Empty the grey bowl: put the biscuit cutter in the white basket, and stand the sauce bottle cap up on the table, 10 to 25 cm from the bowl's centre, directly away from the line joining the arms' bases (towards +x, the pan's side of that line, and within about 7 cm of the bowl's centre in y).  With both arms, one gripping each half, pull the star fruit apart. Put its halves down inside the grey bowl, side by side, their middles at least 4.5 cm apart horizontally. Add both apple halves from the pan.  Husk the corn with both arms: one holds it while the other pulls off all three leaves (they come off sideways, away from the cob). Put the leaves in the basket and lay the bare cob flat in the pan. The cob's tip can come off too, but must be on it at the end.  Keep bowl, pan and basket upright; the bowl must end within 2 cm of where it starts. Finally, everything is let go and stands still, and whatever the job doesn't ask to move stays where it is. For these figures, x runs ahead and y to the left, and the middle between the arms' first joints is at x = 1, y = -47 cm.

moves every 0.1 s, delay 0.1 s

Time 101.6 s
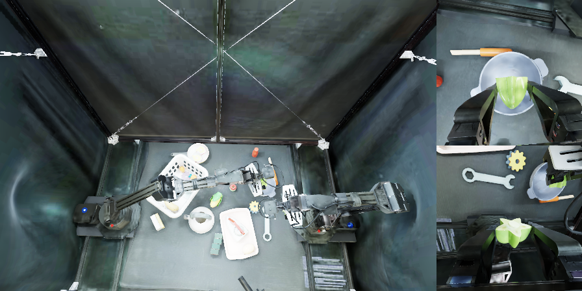C563 R572760312497598517487483598045 L559793349563576516523502403040

R499509500501500495500 L500523503500500504500
R499509500501500495500 L500523503500500503500
R499509500501500495500 L499520503
R499509500501499494500 L499520503
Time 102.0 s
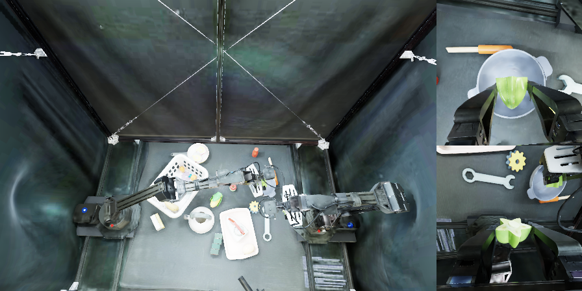C563 R572760312497598517487482598045 L560796349561578516523503403040

R499509500501499494500 L499522503
R500509500501500495500 L498523503500500503500
R499509500501500495500 L497523503500500504500
R499510500501499495500 L497519503500500503500
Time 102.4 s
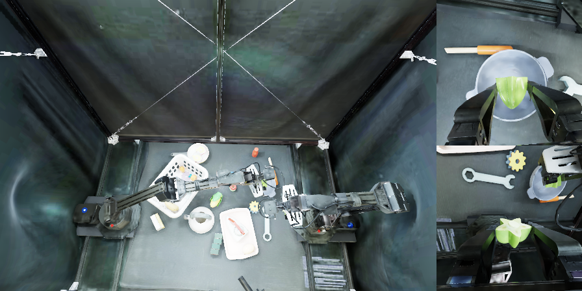C563 R572760312497598517487483598045 L560797349562577516522503403040

R499509500501500495500 L498515503500500502509
R499509500501499495500 L498513503
R499509500501499495500 L498513503
R499510500501499495500 L498513503
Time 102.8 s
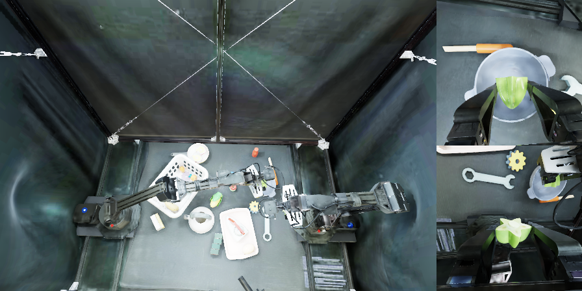C563 R572760312497598517487483598045 L560799349561578516522503403041

R499510500501500495500 L498513503
R499509500501500495500 L498513503500500502514
R499509500501499494500 L498513503
R499509500501499494500 L498513503500500502496
R499509500501500495500 L498513503500500502489
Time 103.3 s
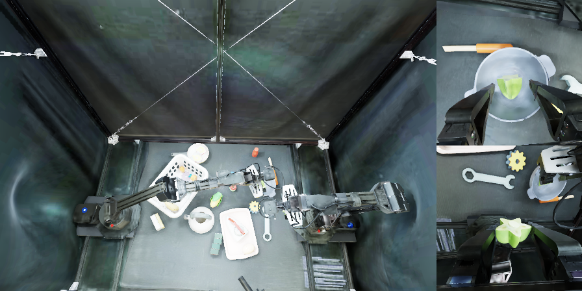C563 R572760312497598517487483598045 L560799349561578516522503403051

R499509500501500495500 L498514503
R499509500501499495500 L498514503
R499509500501499495500 L498514503
R499509500501499495500 L498514503
R499510500501500495500 L498514503
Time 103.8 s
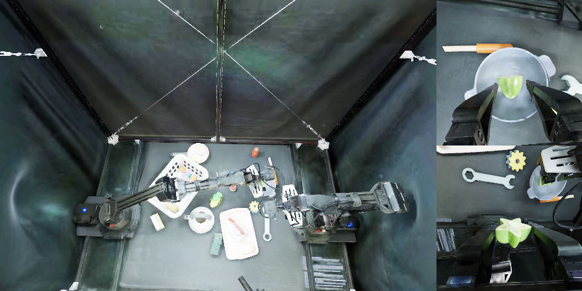C563 R572760312497598517487483598045 L560799349561578516522503403043

R499509500501500495500 L498510503
R499510500501499495500 L499506503
R499509500501499495500 L499503503
R499509500501499495500 L499503502
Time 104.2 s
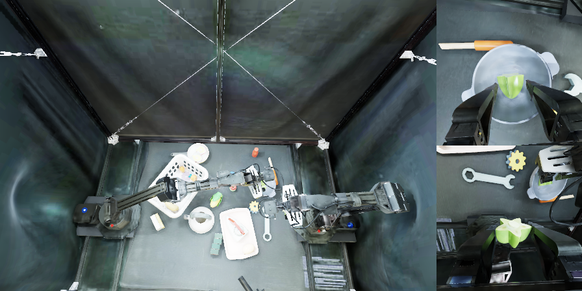C563 R572760312497598517487483598045 L560801349560579516522503403043

R499509500501500495500 L499503502
R499509500501500495500 L499503502
R499510500501499494500 L499503502
R499509500501499495500 L499503502
R499509500501500495500 L499502502
R499509500501500495500 L499502502
R499509500501499495500 L500501502
R499509500501499495500
R499509500501499495500
R499510500501500495500
R499509500501500495500
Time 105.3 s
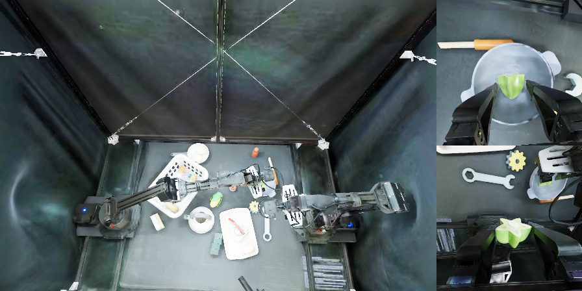C563 R572760312497598517487483598045 L560802349559579516522503403043

R499509500501499495500
R499510500501499495500
R499509500501499495500
R499509500501500495500
R500510500501500494500
R500510500501499494500
R499509500501499495500
R500508499501500495500 L495489498
R499507499500500496500 L490480497
R500507499500500496500 L489464496
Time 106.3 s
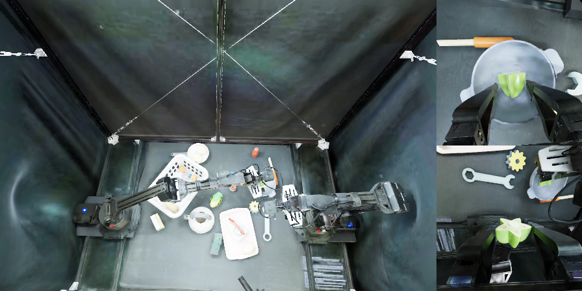C563 R572760311497598517487483598045 L559803349558580516522503403043

R499506499500500497500 L491449497
R499507499501500497500 L493456497
R499507499500500497500 L488460502499498500500
R498506499500500497500 L483461507498496502500
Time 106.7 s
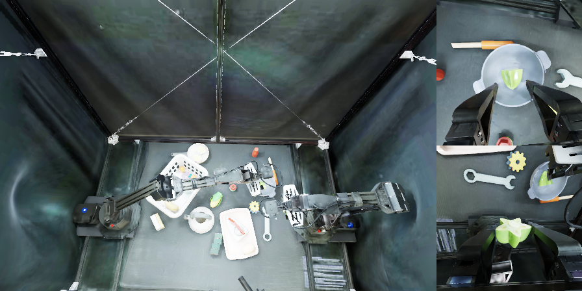C563 R572759311495599517488483598045 L556792349559579516522503403043

R499507499500500496500 L481462511498495502500
R499507499501499496500 L475470518497492503518
R499507499501500496500 L470478522496489504518
R498506499500500497500 L465485525496487505511
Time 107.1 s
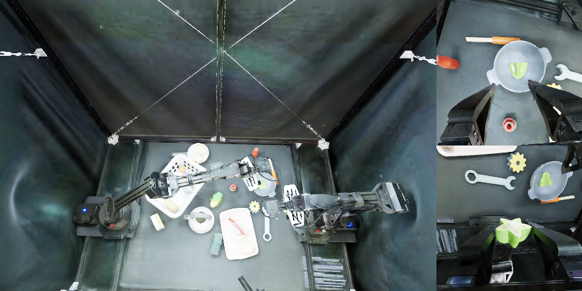C563 R572758311494599516488483598045 L549783353554582518528502404054

R498507499501500496500 L475488517497491503500
R498507499500500496500 L473489516498491503500
R498507499500500496500 L469489515497490504500
R498506499500500497500 L463488519496489505500
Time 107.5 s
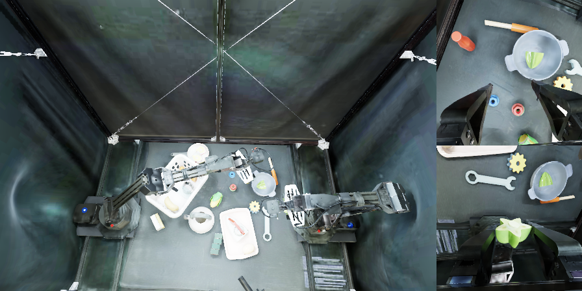C563 R572758311493599516489484598045 L540782360547586520540500408060

R498506499501499496500 L473489515498492504500
R494512508501497493500 L471491515498491504500
R489517517501496491500 L467491512497490504500
R486521523501496490500 L461490514497488505500
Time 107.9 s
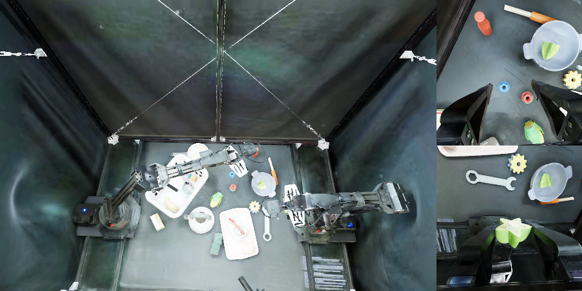C563 R572758312494599515486484598045 L530780366540589522550500413060

R489517517501498492500 L471491512498491503500
R490520520500496490500 L470492511498491504500
R490524525499493488500 L465493510497490504500
R489528533498494487500 L459492511497488505500
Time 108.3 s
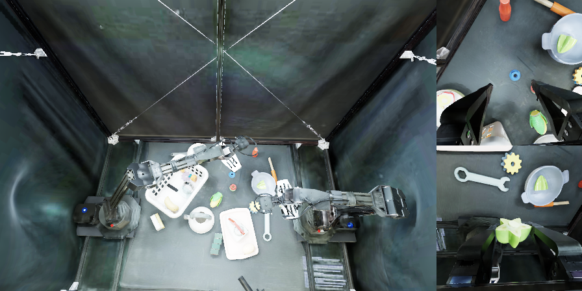C563 R569763319500599516479484597045 L519779371532592523559500419060

R492521523499497491500 L470493509498491504500
R495521524498497491500 L468494508498491504500
R496525527497494490500 L463495506497489505500
R498529534496494489500 L457494507497487505500
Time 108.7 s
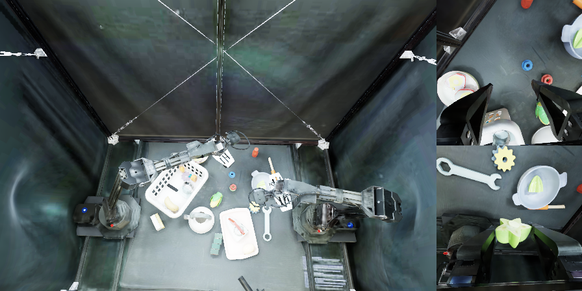C563 R567769328507599514472488595045 L509777375525594524568500427060

R498522524497497492500 L468496506498491504500
R500523522496497492500 L468496505499491504500
R502526524495495491500 L463496503498490505500
R505531531494495491500 L456496504497488506500
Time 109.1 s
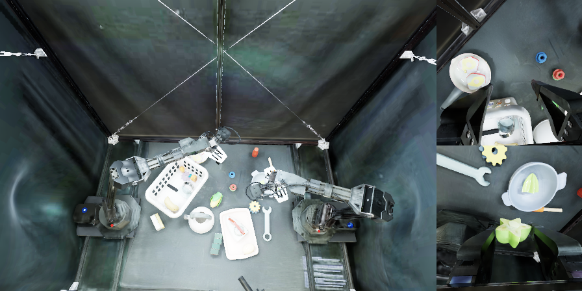C563 R567775337513598511466494594045 L497776377518595524576502436060

R503524521496497493500 L467497504498491505500
R501527517496498494500 L469505507499491504500
R499532516496497494500 L467513507499491505500
R500532517496498495500 L467514509498491504500
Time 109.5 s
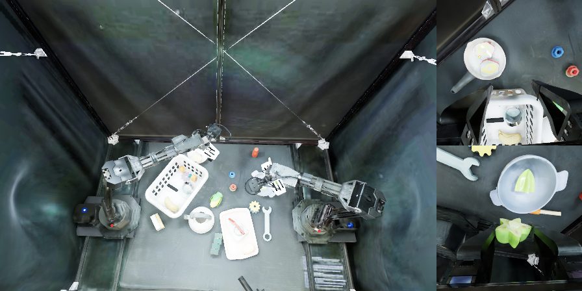C563 R568782344518598508462499592045 L486776380510597523583505444060

R500533514497499496500 L474521512499493503500
R499533510498499496500 L482526513499496502500
R500530505498499496500 L488524510
R503526503498499495500 L491525507
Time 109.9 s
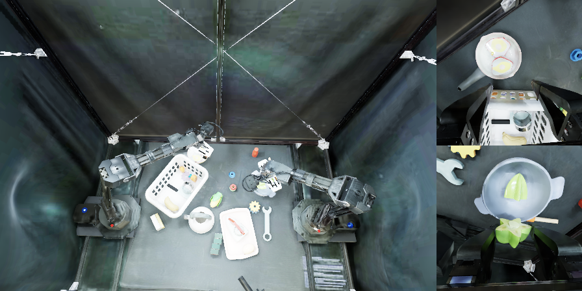C563 R566790350518598508461500592045 L479781385507597524587506451060

R504523501497499495500 L492527506
R505521500497500496500 L494526504499500503500
R506519499497500496500 L493524504499500503500
R506517497497500496500 L494519502499500503500
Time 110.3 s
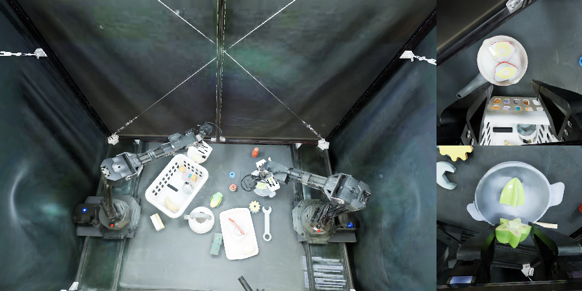C563 R565794351518598508461500592045 L478787387507597524587506451060

R506514497497499495500 L494517501499500503500
R507513496497499495500 L494517500
R507512496498499495500 L493517500
R506512496498499496500 L493517501
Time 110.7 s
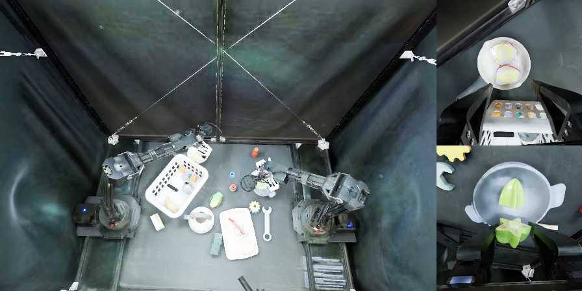C563 R565795352518598508461500592045 L478790389507597524587506451060

R506512496497499496500 L493517501
R506511496497500496500 L494514499
R506511496497500496500 L495511498
R506511496498500495500 L495510497
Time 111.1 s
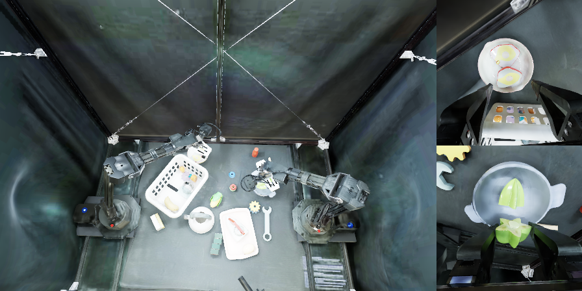C563 R565795352518598508460500592045 L477792390507597524587506451060

R506511496498500496500 L495509497
R506511496497499496500 L495509497
R506511496497500496500 L495509497
R506511496498500495500 L495509497
R506511496498500495500 L496508498
R506511496497499496500 L496508498
R506511496497499496500 L496507498
R506511496497500496500 L496506498
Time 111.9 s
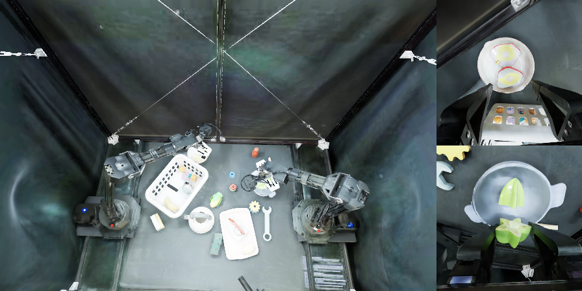C563 R565795352518598508461500592045 L477793390506597524587507451060

R506511496498500496500 L496506498
R506510497498500496500 L496506498
R506511496497500496500 L496506498
R506511496497500496500 L497505498
R506511496498500495500 L497505498
R506511496498500495500 L498504499
R506511496497499496500 L498504499
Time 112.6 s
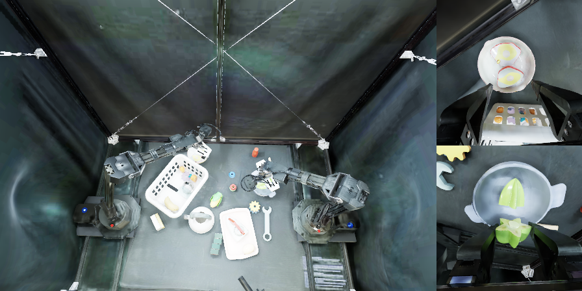C563 R565795352518598508461500592045 L477793390505597524587507451060

R506511496497499496500 L498503499
R506511496497500496500 L498503499
R506511496497500496500 L498503499
R506511496497500496500 L498503499
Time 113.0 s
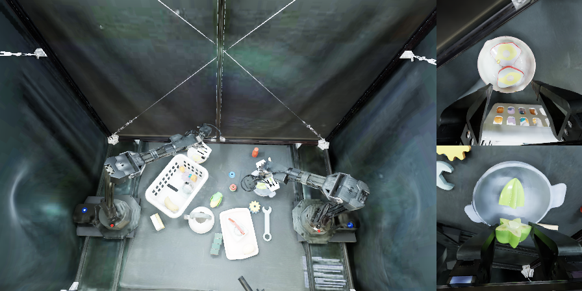C563 R565795352518598508460500592045 L477794389505597524587507451060

R506511496498500496500 L498503499
R506511497498500496500 L499501499
R506510497498500496500
R506511496497499496500
R507518496497500494500
R509525496497502492500
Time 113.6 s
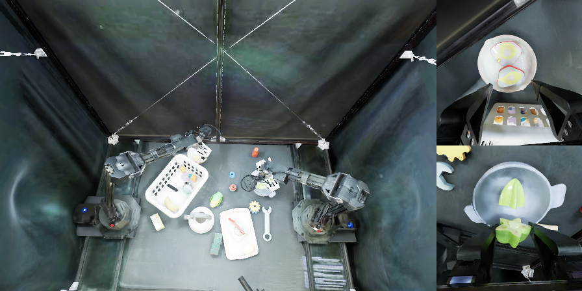C563 R565795352518598508461500592045 L476794389505597523587508451060

R511530495497502491500
R511531495497502491500
R510529495497501492500
R508527494497500494500
